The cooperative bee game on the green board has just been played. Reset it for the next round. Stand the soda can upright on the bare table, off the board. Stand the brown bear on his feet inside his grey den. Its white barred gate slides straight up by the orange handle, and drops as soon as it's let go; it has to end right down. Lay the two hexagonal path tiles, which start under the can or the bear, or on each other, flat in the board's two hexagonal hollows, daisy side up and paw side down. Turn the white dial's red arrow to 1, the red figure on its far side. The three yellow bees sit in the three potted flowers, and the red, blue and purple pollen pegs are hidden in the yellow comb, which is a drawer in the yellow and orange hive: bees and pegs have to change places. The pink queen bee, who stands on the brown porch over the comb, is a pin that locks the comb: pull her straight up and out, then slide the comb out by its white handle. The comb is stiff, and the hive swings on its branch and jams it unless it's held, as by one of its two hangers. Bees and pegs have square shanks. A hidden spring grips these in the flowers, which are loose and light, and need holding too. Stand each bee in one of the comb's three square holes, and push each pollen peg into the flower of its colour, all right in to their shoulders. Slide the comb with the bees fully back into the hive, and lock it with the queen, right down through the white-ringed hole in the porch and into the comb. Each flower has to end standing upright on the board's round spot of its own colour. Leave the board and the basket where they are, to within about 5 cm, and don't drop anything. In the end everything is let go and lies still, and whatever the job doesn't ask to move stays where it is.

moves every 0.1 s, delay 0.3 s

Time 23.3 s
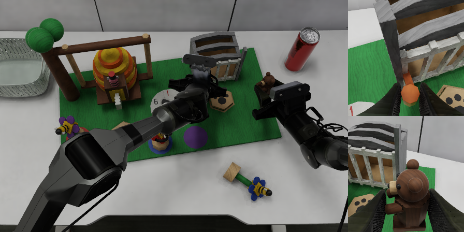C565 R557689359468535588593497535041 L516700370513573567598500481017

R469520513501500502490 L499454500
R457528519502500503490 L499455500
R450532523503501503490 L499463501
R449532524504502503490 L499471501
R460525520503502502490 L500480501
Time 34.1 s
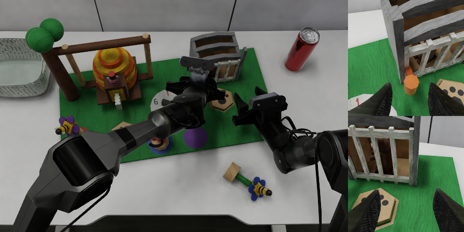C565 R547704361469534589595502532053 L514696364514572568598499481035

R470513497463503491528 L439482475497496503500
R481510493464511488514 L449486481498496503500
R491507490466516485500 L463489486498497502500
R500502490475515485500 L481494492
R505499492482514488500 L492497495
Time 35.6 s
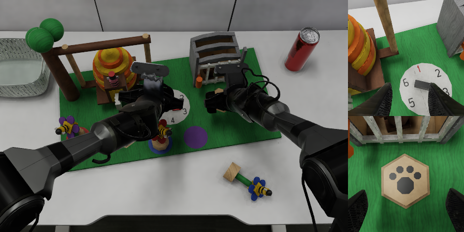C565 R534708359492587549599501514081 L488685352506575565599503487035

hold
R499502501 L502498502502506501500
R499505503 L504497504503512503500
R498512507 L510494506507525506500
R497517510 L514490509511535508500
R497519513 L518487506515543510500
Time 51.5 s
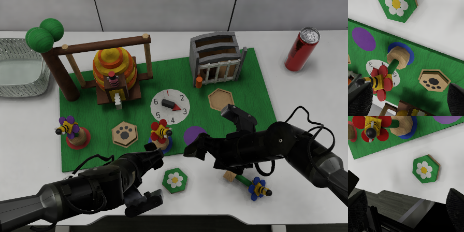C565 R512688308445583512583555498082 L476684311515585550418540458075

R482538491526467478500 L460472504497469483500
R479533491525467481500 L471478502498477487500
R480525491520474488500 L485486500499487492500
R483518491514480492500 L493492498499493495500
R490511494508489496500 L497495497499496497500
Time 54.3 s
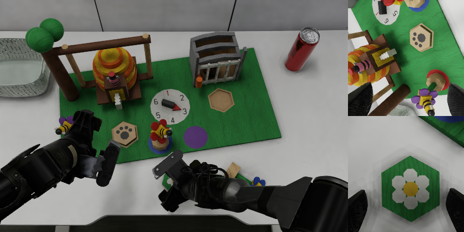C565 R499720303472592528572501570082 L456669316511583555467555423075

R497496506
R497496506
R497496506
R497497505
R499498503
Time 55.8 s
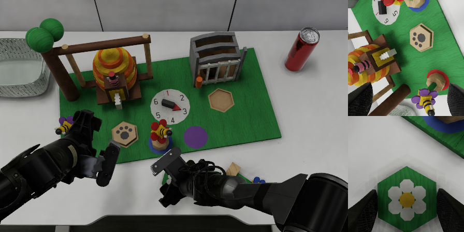C565 R498720305471591529572501569059 L456669316511583555467555423075

R501486502
R502478504501501500490
R509476518502505500490
R517478530502509500490
R529486549503514500490
R536492562504518501490
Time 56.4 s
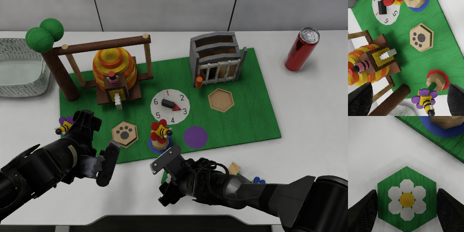C565 R498715306470591530573501569059 L456669316511583555467555423075

R541495571504521502490
R542498574505521502490
R542499575505521502490
R540499575506521503490
R539498573506520503490
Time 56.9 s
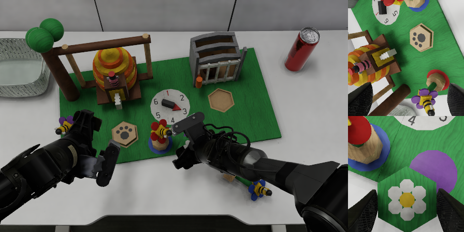C565 R513711331478589541588500547059 L456669316511583555467555423075

R538499570505520503490
R530499554504515502490
R523499538503511501490
R515500519501506500490
R507500508500503499490
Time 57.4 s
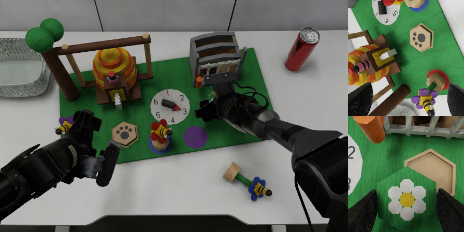C565 R530712361488584553598501520059 L456669316511583555467555423075

R504500502
R503500500
R503500500
R502500500
hold
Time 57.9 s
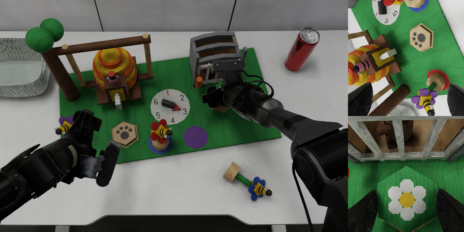C565 R533712365490583554599502515059 L456669316511583555467555423075

hold
hold
hold
hold
R500502500
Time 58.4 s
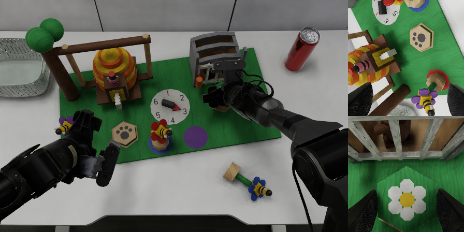C565 R534712365491584554599501514059 L456669316511583555467555423075

R500503500
R500506500
R500509500
R499511500
R498512500
R497510499
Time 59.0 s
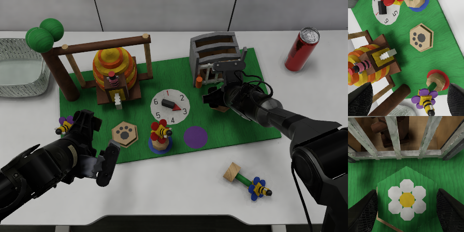C565 R534714366493584554599500514059 L456669316511583555467555423075

R497508498
R498506497
R498505496
R498504496
R498503496
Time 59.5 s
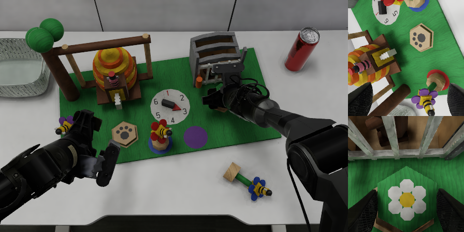C565 R534716366493584554599500514059 L456669316511583555467555423075

R498503495
R499504494
R500504492
R501504489
R501504489
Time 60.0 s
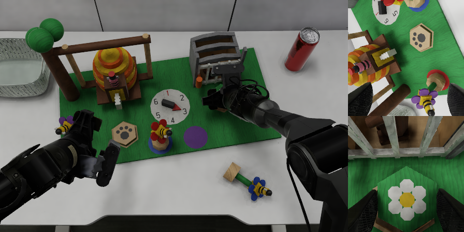C565 R534717366492583555599500514059 L456669316511583555467555423075

R501504490
R501505491
R501504493
R500504493
R499504492
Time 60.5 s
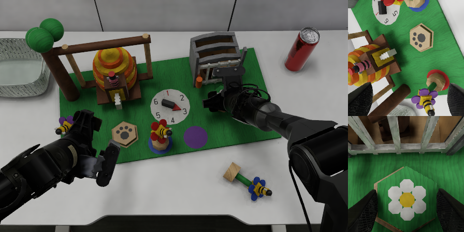C565 R534717364491583556599501515059 L456669316511583555467555423075

R498505491
R497504492
R499504494498501499490
R501504496497501498490
R503504499496502497490
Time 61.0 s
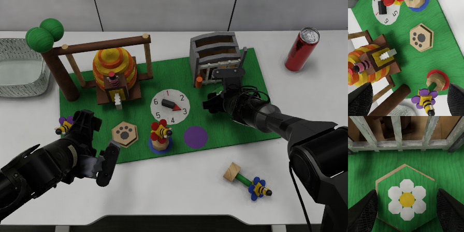C565 R533717363491583555599501515059 L456669316511583555467555423075

R504504500495502496490
R504505500493502496490
R504506501491501496490
R502506500490500497490
R499506499490499499490
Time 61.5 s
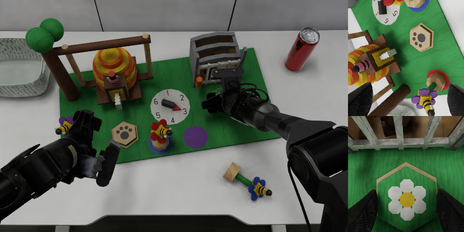C565 R533717363493585552599500514059 L456669316511583555467555423075

R499505498492499500490
R499504499494499500490
R500504500496500500490
R501503501497500500490
R501503501
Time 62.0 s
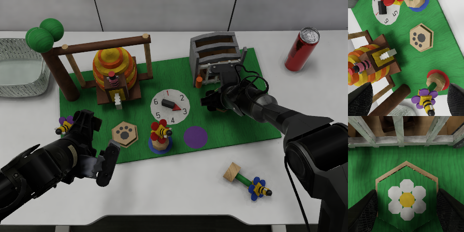C565 R533718364493590543599501515059 L456669316511583555467555423075

R500503500
R500503500
R500502500
R500502501
R500502501
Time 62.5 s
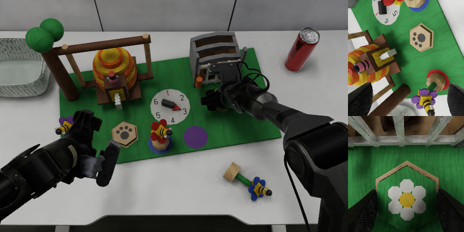C565 R533718364493590542599501515059 L456669316511583555467555423075

R500502500
hold
hold
hold
L507505504499497494500
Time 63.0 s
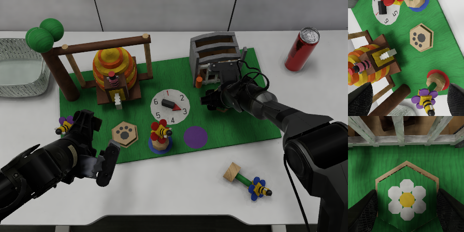C565 R533718364493591541599501515059 L456669316511583555467555423075

R500501500 L514509509499494489500
R500499500 L527517519498487476500
L535526527497481466500
R500499500 L535528533496476459466
R500498500 L531526536496472455466
R500498500500500500518 L520520539497470454481
R500498500500500500518 L511517540497469454500
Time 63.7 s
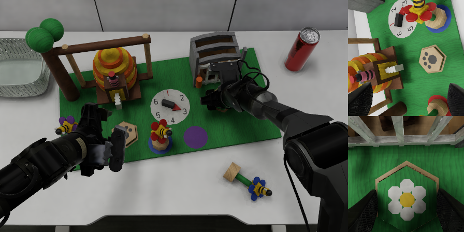C565 R533718364493591541599501515059 L466675324528578557501559419061

R500494499500500500514 L498512541499468455500
R501487498 L488509541500467455500
R502478494 L476505538502467457500
R503469490 L469503535504468459500
R499459487503498501500 L470501526504475468500
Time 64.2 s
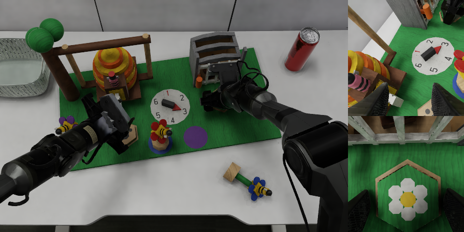C565 R533719363493591540599501515075 L470681340542557571567533433042

R495454485504496502500 L474501517504481476500
R479449486510491505500 L485501508502490487500
R466445487514488509500 L493503502501495494500
R449449494521483513465 L497505499
R437453503527481516465 L498506498
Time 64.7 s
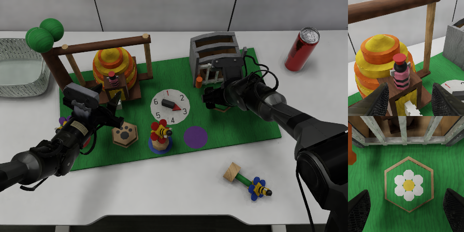C565 R531705360490589544598503517075 L460681352535536586592501462042

R429468514533481518479 L498506497
R426480522536482518500 L499506497
R430495525538486516500 L499505498
R437505524538490514500 L500503499
R456505517532495511500
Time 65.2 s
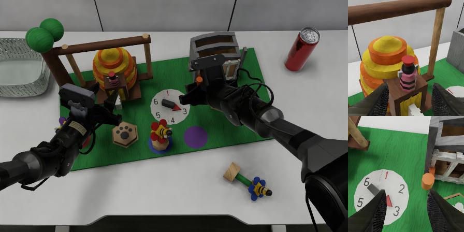C565 R506692363460565565589511544040 L459682352534535587593500463042

R470499512526497508500
R483488508518499506500
R491483505511499504500
R495483503506500503500
R496484502504499503500
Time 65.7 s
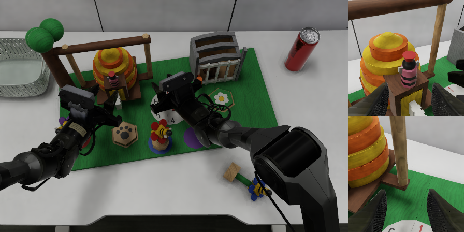C565 R489700369448533579584502555040 L459682351534535587593500464042

R496485502504499502500
R496486501504499502500
R497488501503500502500
R497490500
R498492500
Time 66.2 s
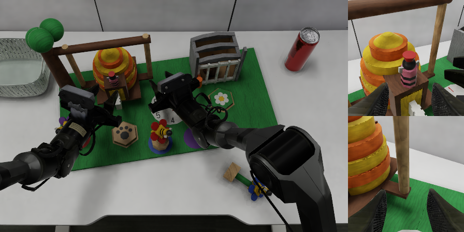C565 R489698370447529580584502555040 L459682351534535587593500464042

R499495500
R500498501
hold
hold
hold
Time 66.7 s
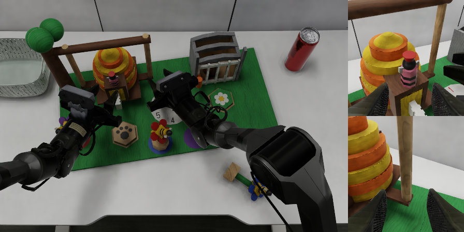C565 R488696370447527580583501555040 L459682351534535587593500464042

hold
R499502502 L501501503
R497502505 L502502506
R493505511 L504503513
R490510515 L507502519
R489515516 L508502523
R489518517497500498500 L509502524
R492517513497500498500 L507500520501501500500
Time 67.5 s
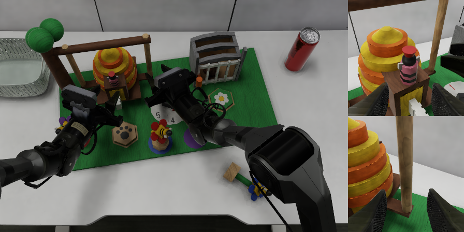C565 R485694374446523581583501555040 L460685354534537586593499464042

R495515510497500498500 L506499515
R499513505497500498500 L503498509
R501511502498500498500 L503499505
R502511501498500498500 L502498503
R502510500498500498500 L502497503
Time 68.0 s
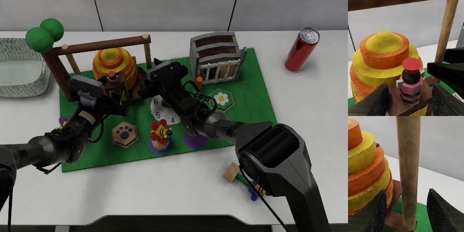C565 R481696379446524581583502555040 L462687360533536587593499464042

R502510500498500498500 L502497503
R502509500498500498500 L502497503
R501508500 L502498502
R501506500
R501503500499500499460 L501499500500500500460
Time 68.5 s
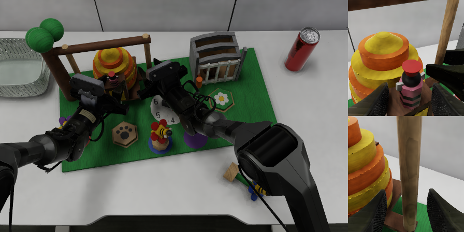C565 R481697379446525580583501555040 L462687361534537587593499464042

R501501501499500500460 L500499500500500500460
R501500501500500500476 L500500500500500500474
R500499500500500500486 L500500500500500500479
R499500499500500500486 L500500500500500500479
R499499499500500500486 L500500500500500500479
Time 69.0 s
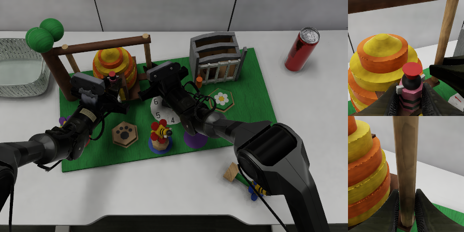C565 R481699379447526580583501555015 L462686361534537587593499464021

L500498500
L501496501
L501490501
L501485501
L500479501
L500475502
L500473502
L500473501
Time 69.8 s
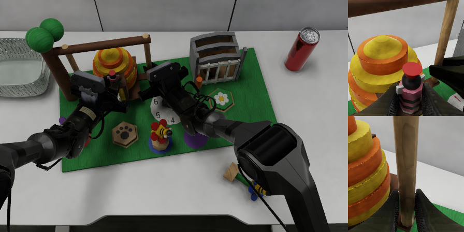C565 R481699379447526580583501555015 L462684361534538586593499464021

L500477501
L500480501
L500487500
L500491500
L500493500
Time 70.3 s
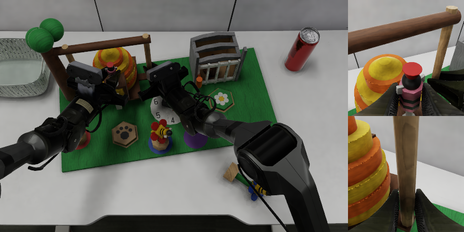C565 R481699379447526580583501555015 L462677362534538586593499464021

L500493500
L500493501
L500494501
L500496500
L500497500
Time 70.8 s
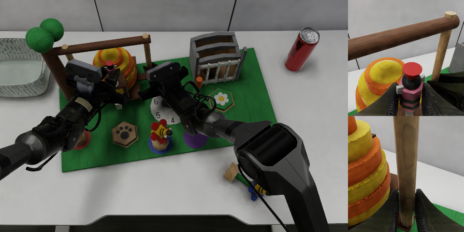C565 R481699379447527580583501555015 L462675362534538586593499464021

hold
hold
hold
L493498493499500501490
L486496486498499503490
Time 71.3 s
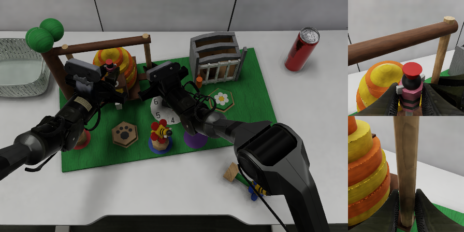C565 R481699379447527580583500555015 L462674362534537586593499464021

L470498470494499510490
L457502456491499516490
L444513448486498523490
L438521446483498528490
L435534454476499532490
L434543461470500534490
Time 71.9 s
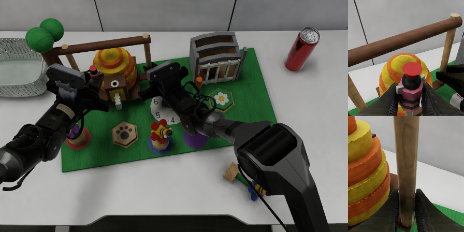C565 R481699379447527580583500555015 L449670351527545585593510466021

L435553471462501529490
L437556479457501523490
L443561480452497513490
L446567476450493506490
L450565463450486500490
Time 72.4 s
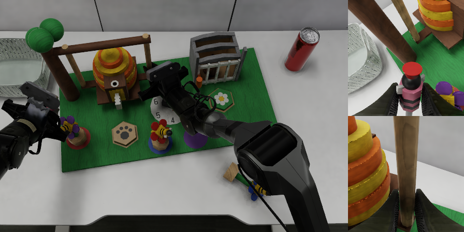C565 R481699379447527580583500555015 L422684338498581559583534456021

L452561453451482497490
L461549450458481497490
L469540452465482498490
L482531465476487499490
L491525476485492499490
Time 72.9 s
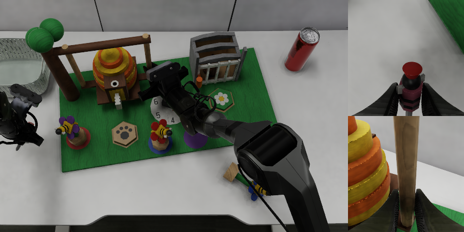C565 R481699379447527580583500555015 L400708327491600497591507459021

L497521485491496499490
L499519490495498499490
L500516493496499500490
L500514493497500500490
L501511492496500500490
